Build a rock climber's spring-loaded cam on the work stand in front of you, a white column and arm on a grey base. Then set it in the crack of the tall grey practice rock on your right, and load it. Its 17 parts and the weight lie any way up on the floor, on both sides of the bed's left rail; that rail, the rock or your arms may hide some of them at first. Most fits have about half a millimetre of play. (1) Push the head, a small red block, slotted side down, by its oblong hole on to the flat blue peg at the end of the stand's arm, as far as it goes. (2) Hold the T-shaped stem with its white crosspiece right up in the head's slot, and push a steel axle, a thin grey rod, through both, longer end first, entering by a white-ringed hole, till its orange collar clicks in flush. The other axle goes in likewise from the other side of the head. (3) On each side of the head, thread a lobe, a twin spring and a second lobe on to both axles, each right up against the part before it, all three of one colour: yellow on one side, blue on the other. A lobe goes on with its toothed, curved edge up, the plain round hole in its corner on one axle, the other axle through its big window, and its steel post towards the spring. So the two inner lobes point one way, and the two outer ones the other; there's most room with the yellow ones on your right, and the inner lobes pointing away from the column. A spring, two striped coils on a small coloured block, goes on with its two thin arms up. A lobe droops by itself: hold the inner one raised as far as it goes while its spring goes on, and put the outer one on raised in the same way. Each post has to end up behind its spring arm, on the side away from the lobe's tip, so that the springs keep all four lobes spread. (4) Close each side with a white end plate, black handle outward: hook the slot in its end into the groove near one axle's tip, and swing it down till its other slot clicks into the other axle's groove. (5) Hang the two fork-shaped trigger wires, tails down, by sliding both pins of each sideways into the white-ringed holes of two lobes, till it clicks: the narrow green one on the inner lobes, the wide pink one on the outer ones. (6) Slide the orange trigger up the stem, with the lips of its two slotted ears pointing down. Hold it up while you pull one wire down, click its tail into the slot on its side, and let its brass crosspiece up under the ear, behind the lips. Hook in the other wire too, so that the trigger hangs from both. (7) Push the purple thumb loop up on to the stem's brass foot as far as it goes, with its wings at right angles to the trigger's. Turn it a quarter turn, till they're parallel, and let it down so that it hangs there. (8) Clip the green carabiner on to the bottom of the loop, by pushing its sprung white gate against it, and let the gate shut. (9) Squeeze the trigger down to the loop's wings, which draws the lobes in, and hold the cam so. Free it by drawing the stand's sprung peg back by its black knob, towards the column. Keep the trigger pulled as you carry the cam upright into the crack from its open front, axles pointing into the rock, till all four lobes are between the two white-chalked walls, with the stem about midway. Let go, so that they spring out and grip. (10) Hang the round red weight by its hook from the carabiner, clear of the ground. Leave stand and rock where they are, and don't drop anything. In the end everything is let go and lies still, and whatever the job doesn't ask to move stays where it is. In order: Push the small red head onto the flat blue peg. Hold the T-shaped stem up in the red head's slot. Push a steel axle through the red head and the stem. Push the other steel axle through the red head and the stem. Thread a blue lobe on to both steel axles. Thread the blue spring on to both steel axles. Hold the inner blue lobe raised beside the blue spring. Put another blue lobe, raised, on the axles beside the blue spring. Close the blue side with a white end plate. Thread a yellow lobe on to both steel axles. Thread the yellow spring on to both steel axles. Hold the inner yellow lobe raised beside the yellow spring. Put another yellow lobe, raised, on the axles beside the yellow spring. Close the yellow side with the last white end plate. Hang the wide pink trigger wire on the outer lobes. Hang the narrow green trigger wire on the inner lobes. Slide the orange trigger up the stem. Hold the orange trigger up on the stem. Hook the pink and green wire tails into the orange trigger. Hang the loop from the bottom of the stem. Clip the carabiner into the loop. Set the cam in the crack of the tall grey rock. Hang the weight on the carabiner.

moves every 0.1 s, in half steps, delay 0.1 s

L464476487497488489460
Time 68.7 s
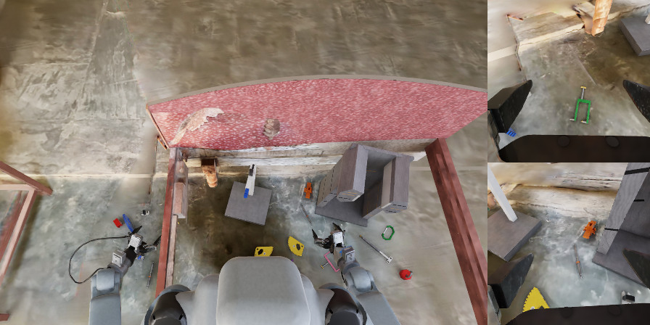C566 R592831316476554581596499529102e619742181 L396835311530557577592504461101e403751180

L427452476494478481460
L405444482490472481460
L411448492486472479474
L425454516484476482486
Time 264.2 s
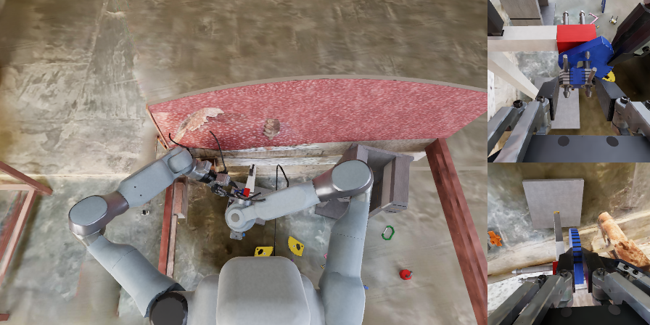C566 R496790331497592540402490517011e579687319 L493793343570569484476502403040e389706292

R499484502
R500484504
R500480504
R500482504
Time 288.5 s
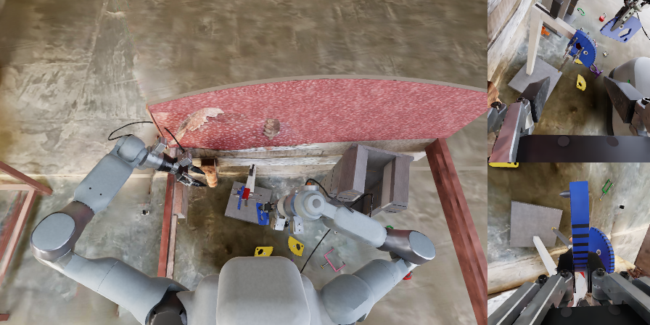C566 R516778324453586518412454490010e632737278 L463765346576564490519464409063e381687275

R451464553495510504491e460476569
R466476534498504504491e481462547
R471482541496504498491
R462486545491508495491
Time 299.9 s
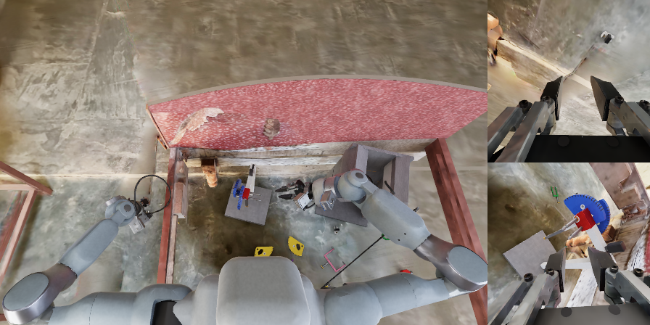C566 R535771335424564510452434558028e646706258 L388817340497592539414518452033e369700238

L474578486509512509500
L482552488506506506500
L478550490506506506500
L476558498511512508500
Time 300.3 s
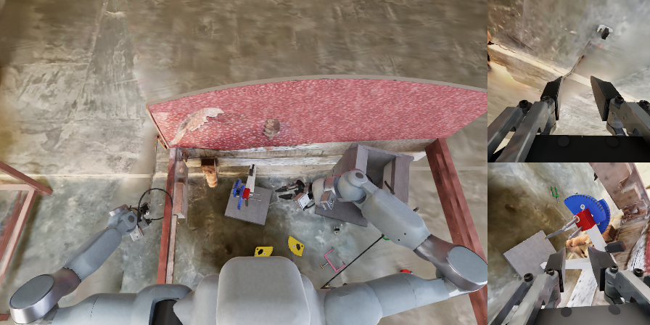C566 R535771335424564510452434558028e646706258 L384828340495588547409515461033e368708236

L471578486510512507500
L480554487504506505500
L476550489506506506500
L474556497511510508500
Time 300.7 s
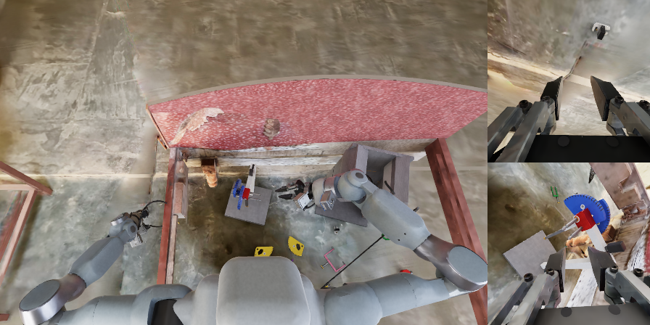C566 R535771335424564510452434558028e646706258 L380839339495585553405513470033e369717233

L470576484510510510500
L480552487506506506500
L478550490506506506500
L472556496511512508500
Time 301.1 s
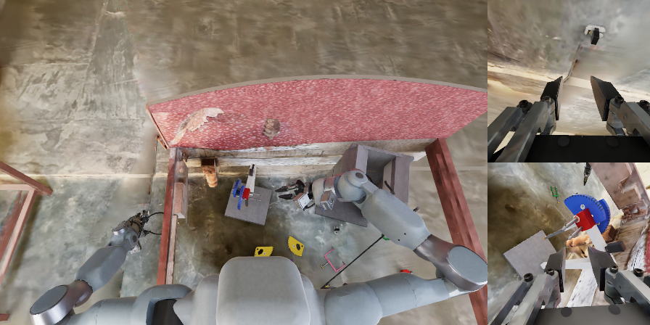C566 R535771335424564510452434558028e646706258 L375850338494580559403509478033e371727230

L472572485510510507500
L475552487505506507500e518550484
L478540495506504506500e516544488
L482534499507506504500
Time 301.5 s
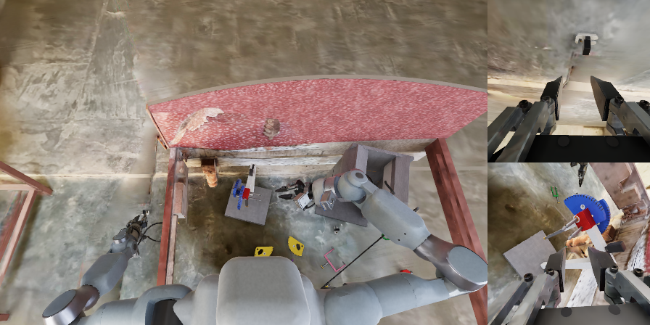C566 R535771335424564510452434558028e646706258 L372860336495576565401505486033e374737227

L481536494504504505500
L484530496504504505500
L489524499505504503500
L491520495
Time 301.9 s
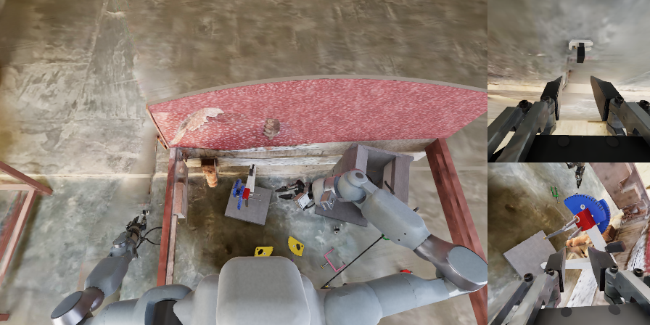C566 R535771335424564510452434558028e646706258 L369866336495573568401503490033e376743226

L493516496503502504500
L494514499
L496516498502502501500
L494514499504502502500
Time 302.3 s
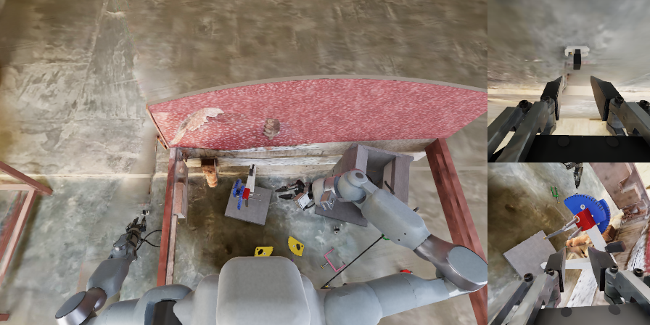C566 R535771335424564510452434558028e646706258 L368869335495572569400501491033e378746226

L494510499
L499508497
hold
hold
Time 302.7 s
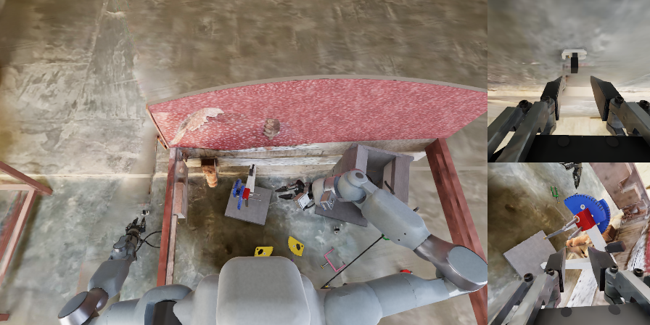C566 R535771335424564510452434558028e646706258 L367871335495571570400501492033e379749226

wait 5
L498516517
L497530530
L496534532
L491520520
L491516516
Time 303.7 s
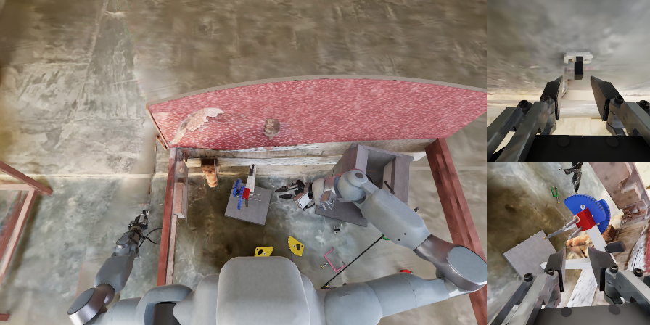C566 R535771335424564510452434558028e646706258 L367876340495571570400501492033e382755229

L494516515
L499518515
L496514511
L495510509
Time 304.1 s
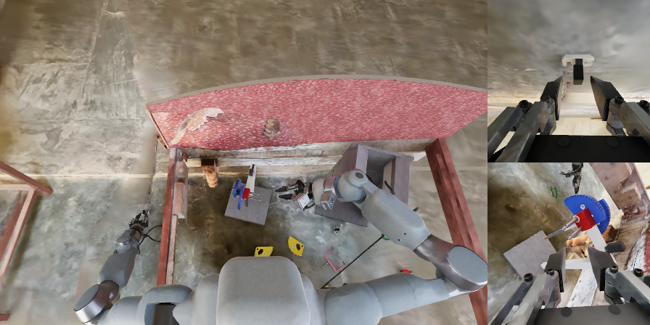C566 R535771335424564510452434558028e646706258 L367879343495571570400501492033e384758232

L496510507
L498512508
L498512508
L499508506
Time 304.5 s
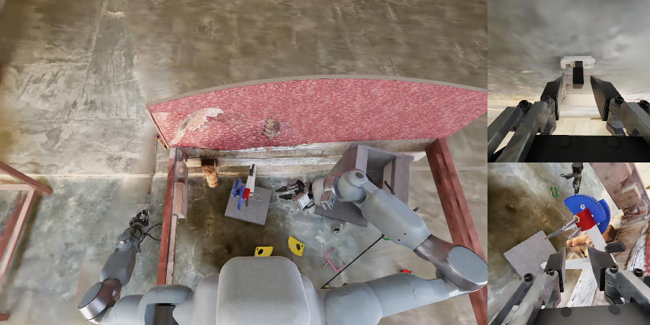C566 R535771335424564510452434558028e646706258 L366881345495571570400501492033e386761234

L498504504
hold
hold
hold
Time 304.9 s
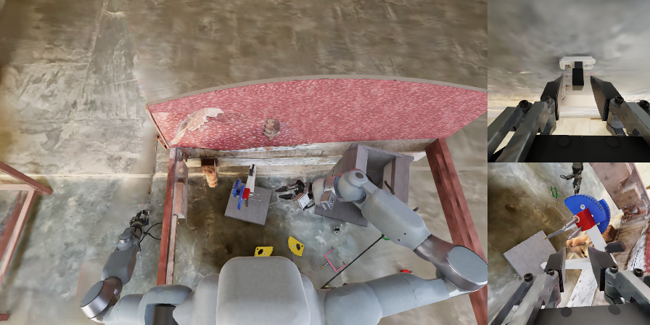C566 R535771335424564510452434558028e646706258 L366882346495571570400501492033e387762235

hold
L501502498498502499468
L500500500498502499468
L496500500499500502478
L496498500499500502490
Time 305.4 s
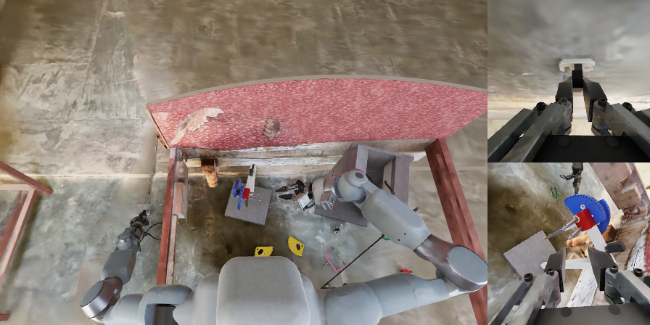C566 R535771335424564510452434558028e646706258 L366882346496572570400501493011e387761235

L498498499500500500490
L500498500500500500490
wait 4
L497484496
L498468492
L499460493
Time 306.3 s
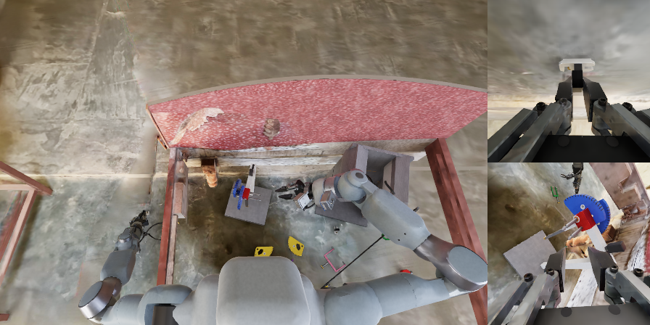C566 R535771335424564510452434558028e646706258 L366880345495572569400500493011e385760234

L506458494
L510454494
L511448497499500497490
L521430500498498492490
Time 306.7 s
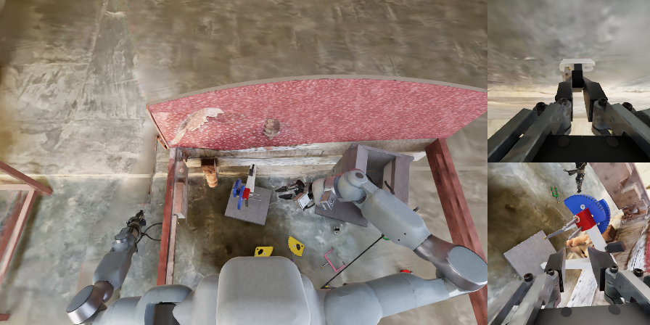C566 R535771335424564510452434558028e646706258 L366872344495572569400501492011e380751231

L529414502494498490490
L537396507493500487490
L546386511494500485490
L547384510492498485490
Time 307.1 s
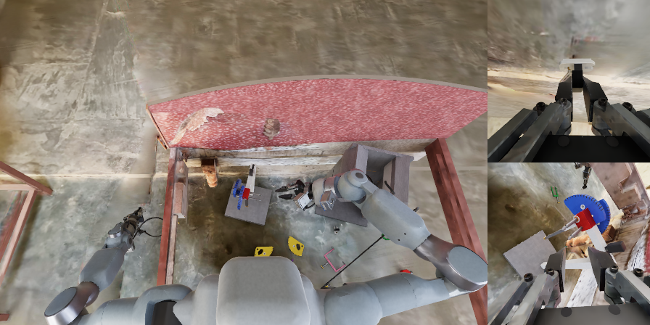C566 R535771335424564510452434558028e646706258 L370854343499576566401508489011e373735230

L551384507492500486490
L549386506492500486490
L550388504490500485490
L550390504490500485490
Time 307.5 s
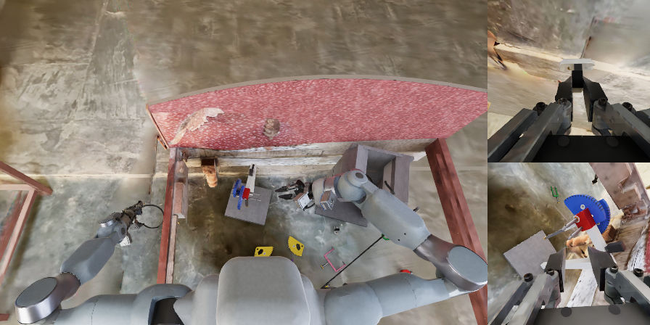C566 R535771335424564510452434558028e646706258 L377834345504579561402517486011e368711235

L548390503492500486490
L547392501492498485490e538366534
L547390501491496484490e542382516
L547390501490498485490
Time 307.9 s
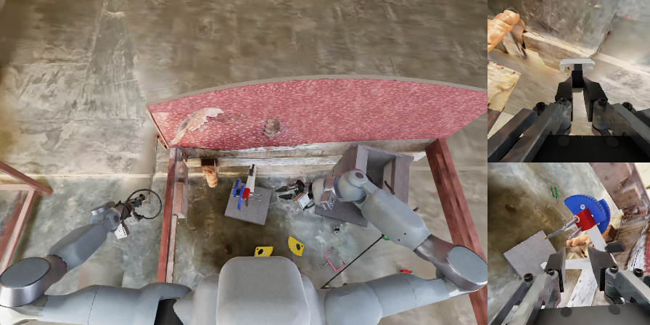C566 R535771335424564510452434558028e646706258 L387809346513582556406528481011e374679245

L550390504491498484490
L551390507492496482490
L555390507492496482490
L561390508492496482490
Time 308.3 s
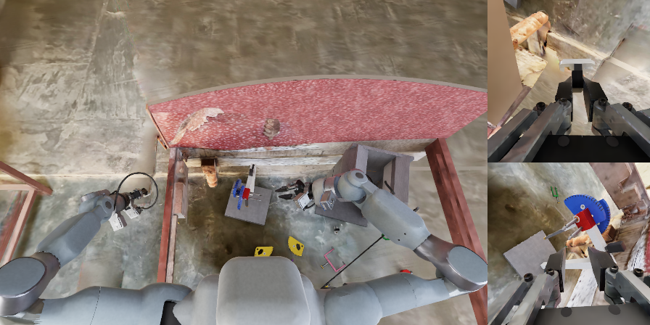C566 R535771335424564510452434558028e646706258 L397788345522584549411538475011e382662243

L565392510491494479490
L570400509489494478490
L575406509490494476490
L586418510489494474490
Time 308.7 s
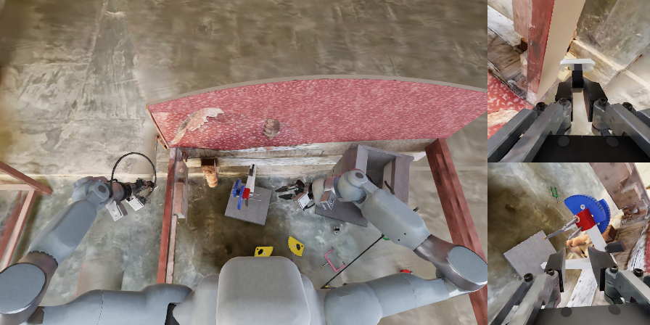C566 R535771335424564510452434558028e646706258 L411768346534584543420550467011e389651241

L591430509488494473490e541460518
L586456506487494477490e533470527
L575478504488494480490
L574490502488496480490
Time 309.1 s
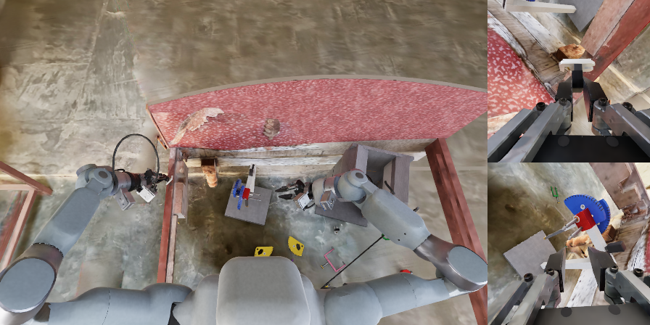C566 R535771335424564510452434558028e646706258 L428756347547579538432560458011e395645243

L547494501493498487490
L547506501493498487490e490512515
L563514502492494482490e480524523
L578516504489494478490
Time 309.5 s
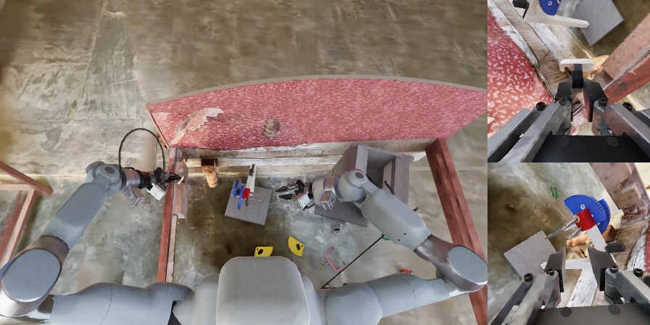C566 R535771335424564510452434558028e646706258 L439756348555576535441565452011e396645248

L552510501493498487490
L545520502493498487490e475532521
L555528503491496484490e465546527
L570536502491494479490
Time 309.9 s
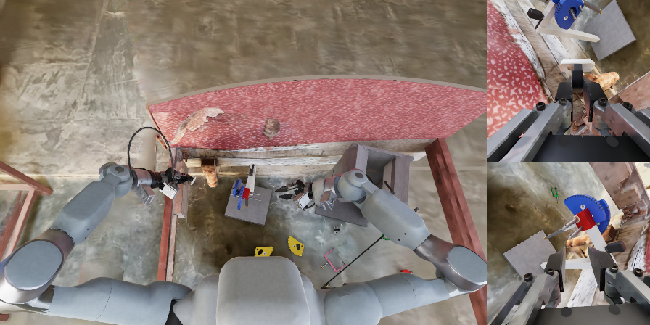C566 R535771335424564510452434558028e646706258 L450760348562571533450568446011e393649253

L549522502494496485490
L546528500493498487490
L553536504492496485490e473552533
L560546503490494481490e467566539
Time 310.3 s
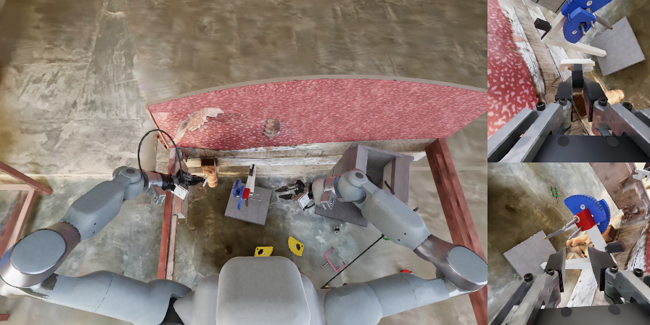C566 R535771335424564510452434558028e646706258 L461766348568566531459570441011e389656260

L543530501494496485490
L542530502495498488490
L547538505492496485490
L551548503491494484490e490556547
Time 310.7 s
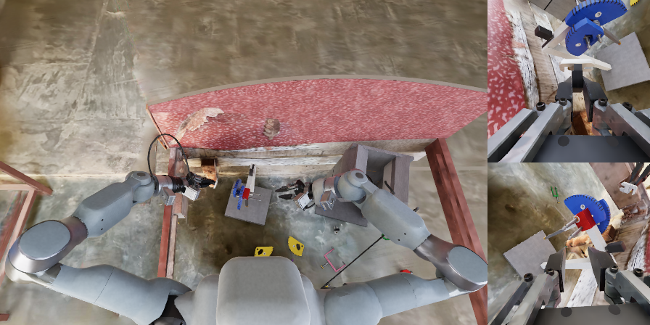C566 R535771335424564510452434558028e646706258 L470774348574560530468571437011e386666267

L535536503493496487490e488548530
L533528502495496488490
L529526505496496491490
L526526503495498493490
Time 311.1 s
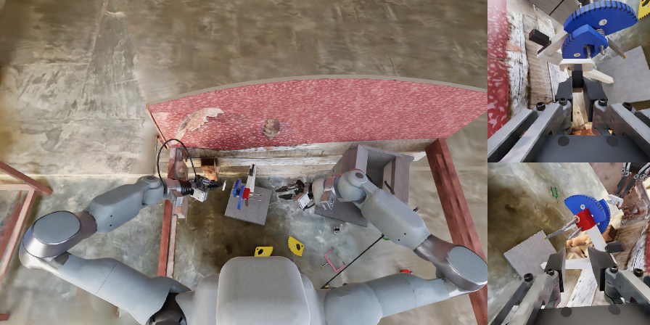C566 R535771335424564510452434558028e646706258 L478781348579555529477570432011e385674274

L520520504497498494490e497530519
L518516505498498495490e494530511
L514512503498498495490
L511510504
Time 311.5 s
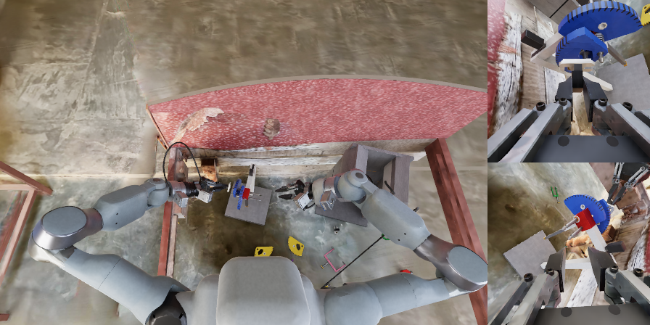C566 R535771335424564510452434558028e646706258 L482785348581552528480569430011e385679278

L509508505500498496490
L509508505498498495490
L510510503
L507506504
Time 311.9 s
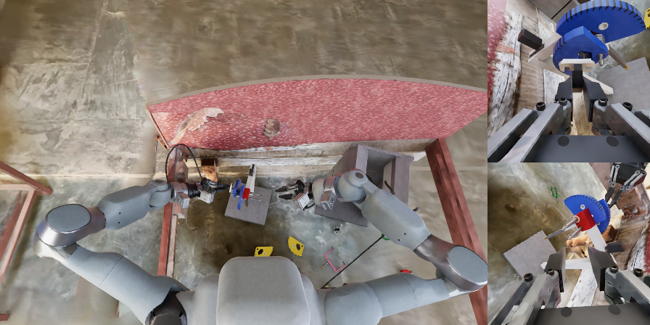C566 R535771335424564510452434558028e646706258 L484788348582550529483569429011e385681280

L504502505e493514496
L500500504e492512493
L500498504
L500498504
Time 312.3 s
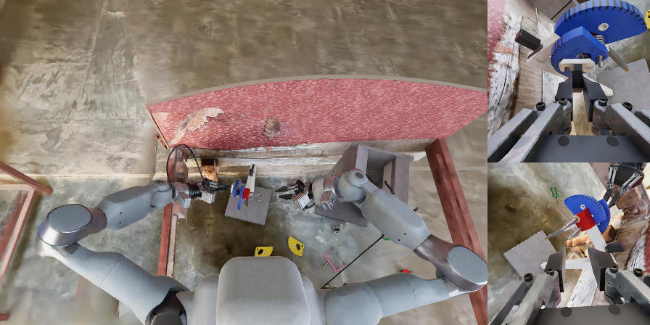C566 R535771335424564510452434558028e646706258 L485788348582550528483568429011e385683280

L500498504
L500498504
L498498504
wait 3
L503502499499500497490
L509506496
L510506494
L507506492499500497490
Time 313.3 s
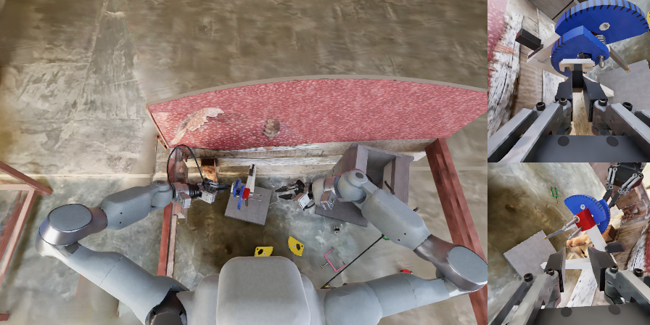C566 R535771335424564510452434558028e646706258 L485789348582549529484569429011e385684281

L506508489e491516495
L503510486e489516492
L502508488
L502504492
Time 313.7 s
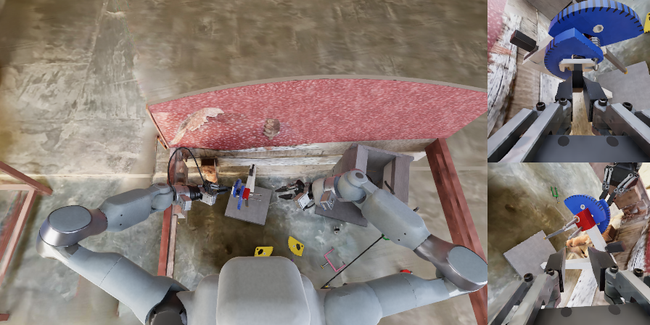C566 R535771335424564510452434558028e646706258 L486790347583548529485569429011e384686280

L502506492
L500508491497500501490
L500508491490500501490
L500510491485500503490
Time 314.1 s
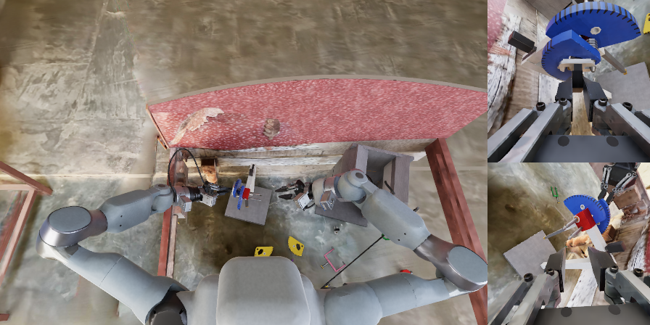C566 R535771335424564510452434558028e646706258 L486791346583548529486568428011e384686280

L499508493483502507490
L499508493480504507490e509492509
L498508492480504507490e507496508
L499508493481502506490
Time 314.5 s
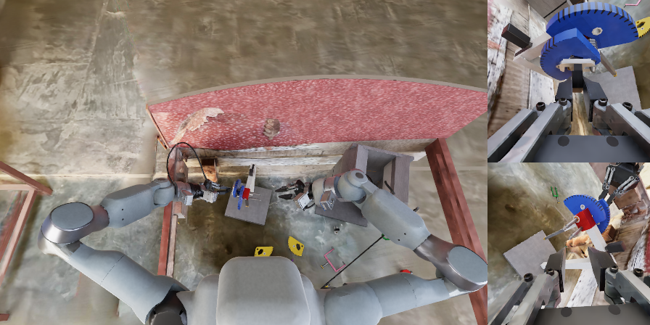C566 R535771335424564510452434558028e646706258 L486791346581554522484558420012e386684282

L499510493481502506490
L498508495481502506490
L499502502482500504490
L499502502483502507490e510500515
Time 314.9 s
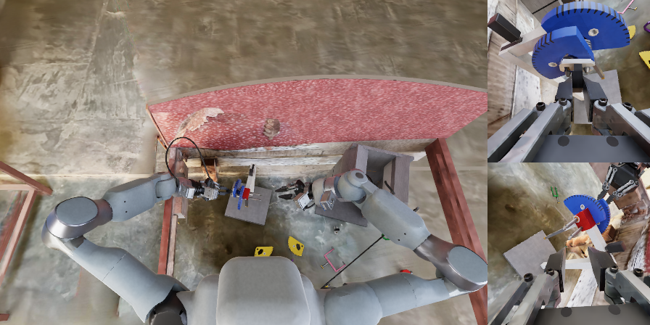C566 R535771335424564510452434558028e646706258 L486793345580559515481547414012e389682285

L499502502483502507490e508504514
L501502503482500504490
L499504502482500504490
L499504502481502506490
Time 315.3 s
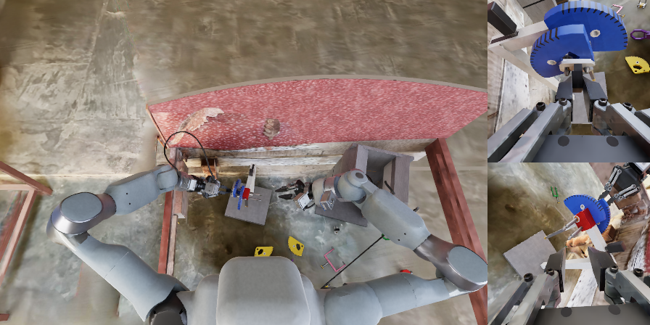C566 R535771335424564510452434558028e646706258 L486793344577563505479533408012e392682289

L499504502483502507490
L499504502483500507490
L499504502481500506490e515508519
L499504502482502504490e515510519
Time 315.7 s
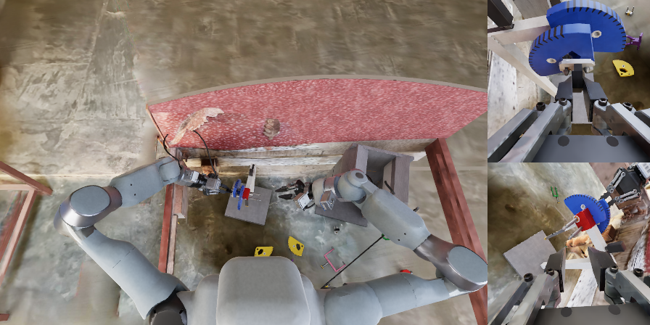C566 R535771335424564510452434558028e646706258 L486793344575566496478519404012e396681293

L501504503482500504490
L499506502481500506490
L500504500481502506490
L499504502483502507490
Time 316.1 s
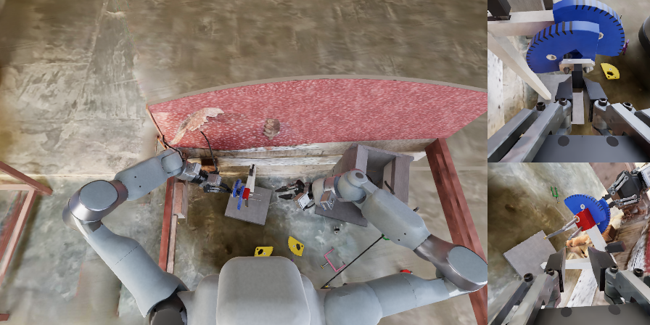C566 R535771335424564510452434558028e646706258 L486793344573567486477505403012e400682297

L499504502483500507490
L499504502482500504490
L499504502489500503490
hold
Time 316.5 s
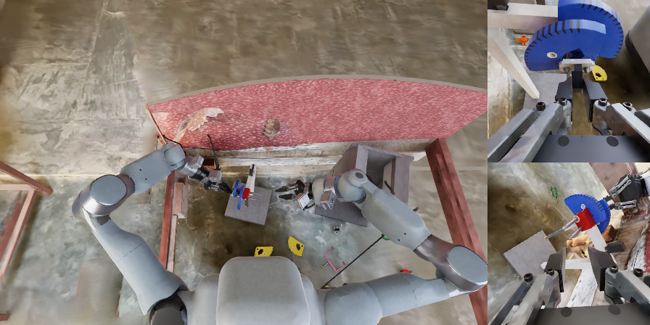C566 R535771335424564510452434558028e646706258 L486794344571567478477493403012e404684301

hold
hold
hold
L498500499500500500520
L498500499500500500520
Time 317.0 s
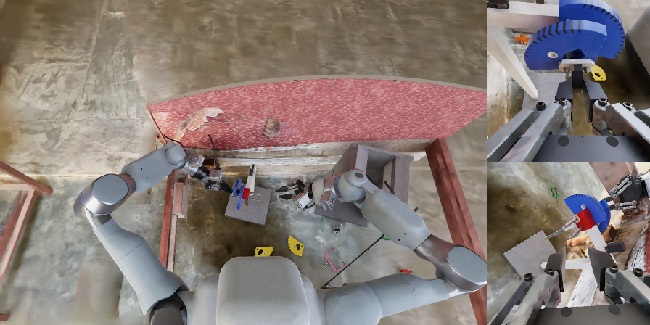C566 R535771335424564510452434558028e646706258 L486794344570567478477492403012e404684302

L501500498500500500517
L501500498500500500506
hold
hold
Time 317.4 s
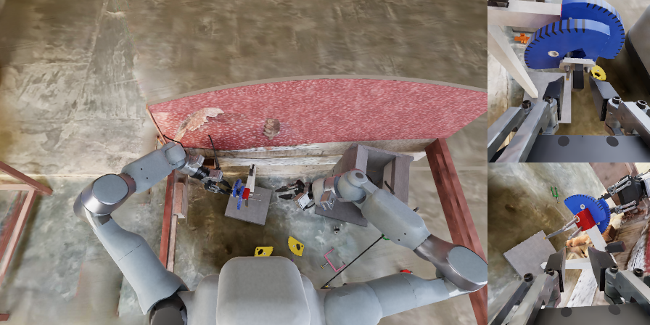C566 R535771335424564510452434558028e646706258 L486794344570568478477492403030e404684302

hold
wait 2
R497528489496506495540 L494492503
R495556477490512493540 L488486505
R493568462489512492540 L484482509
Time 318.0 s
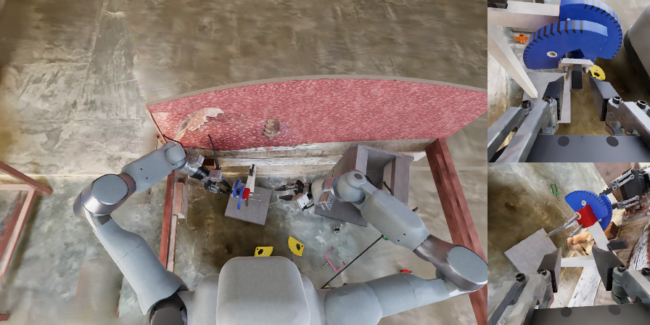C566 R535773336425565512453435559038e646706258 L486794344570568477476492403030e404684302

R493568462489512492530 L482484508
R492568464487512491519 L484482509
R492568464487512491509 L484482509
R491568463489512492500 L484482509
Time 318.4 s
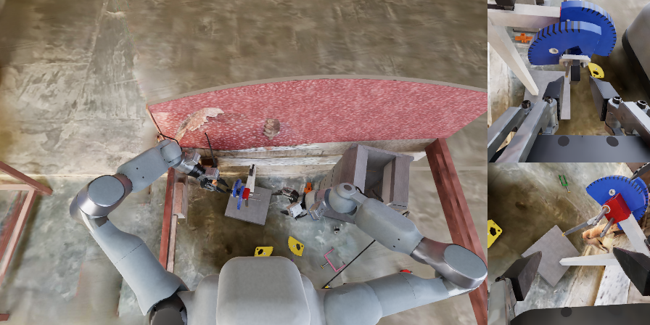C566 R534786330431571513455443569085e646707258 L482791345570568477476492403030e403682300

R492570461489512492500 L484482509
R492568461487510491500e495524513 L484482509
R492566464487512491500e494526515 L483474507503498495500
R491566466488512493500 L480466503506496494500
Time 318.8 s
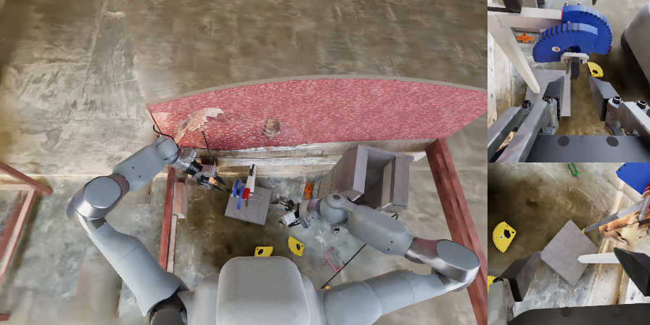C566 R533801323438577514459453578087e645710262 L479787347570568478476492403030e401681298

R491564466488512493500 L479464500506494494500
R493568462487512491500 L480456496508492493500
R492568461487512491500 L475448491509490491500
R492568461487512491500 L476444489510490490500
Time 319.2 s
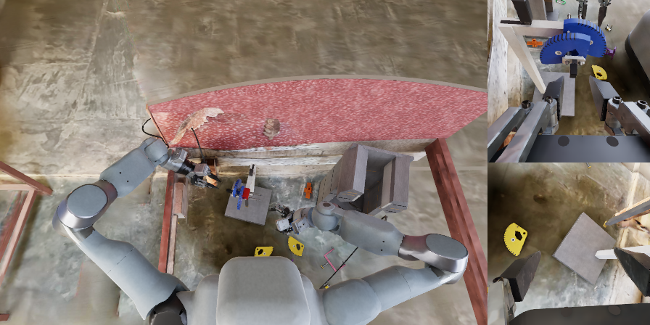C566 R532814317444582513464462585087e643714267 L474779346574565485481498402030e395679291

R494568465487512491500 L488466493507494495500
R494570465489512492500e485540524 L497488496
R496568466489514492500e484544521 L504498497
R494568465487514491500
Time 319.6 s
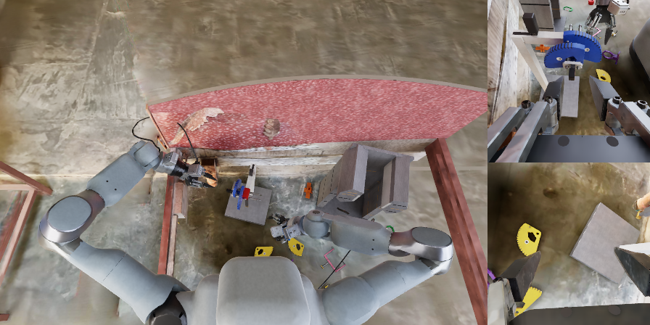C566 R530826312450586511469470590087e640719272 L472773345577563490485503401030e389677283

R494566469487514491500
R494566469489512492500
R497568469489512492500
R496570466488514489500
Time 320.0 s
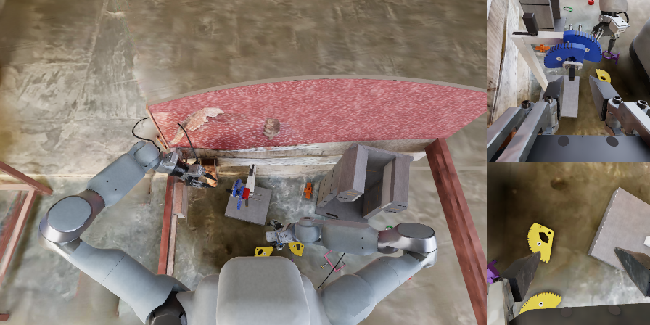C566 R529841305457590508477480595087e635728278 L472773345577563490485503401030e389677283

R498568467488514489500
R493566467489512492500
R497568471489514492500
R496564473489512492500
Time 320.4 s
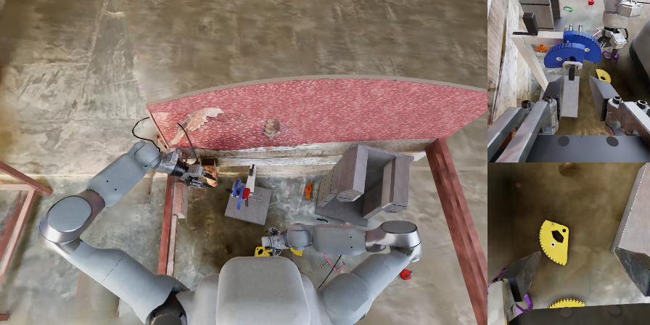C566 R528854299464593505485490598087e630737282 L472773345577563490485503401030e389677283

R497540485494508494500
R497532489496506495500
R500532488496508495500
R499532486496506495500
